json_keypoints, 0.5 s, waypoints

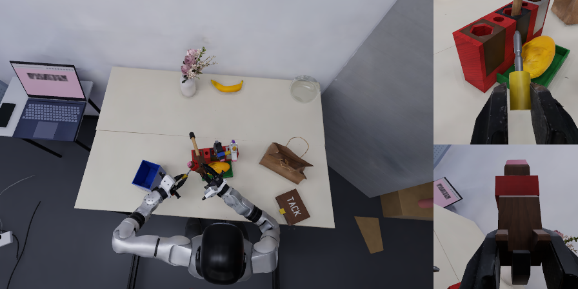R 303 96 224, 58 75 31, 43 -61 67, 26. L 283 175 125, 71 -64 -31, -65 -75 5, 14. Camera 66 27 1124, 35 2 -93, 8 -100 1
{"right": {"points": [232.7, 6.1, 187.5, 293.1, 110.1, 208.9, 312.6, 82.3, 239.7]}, "left": {"points": [198.0, 251.2, 162.9, 271.4, 162.0, 126.2, 294.0, 187.9, 124.4]}}

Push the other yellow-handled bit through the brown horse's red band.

{"right": {"points": [229.3, 2.8, 180.7, 296.4, 96.7, 215.2, 303.7, 84.3, 229.0]}, "left": {"points": [186.8, 266.3, 190.8, 256.1, 167.8, 191.7, 271.2, 180.5, 194.8]}}
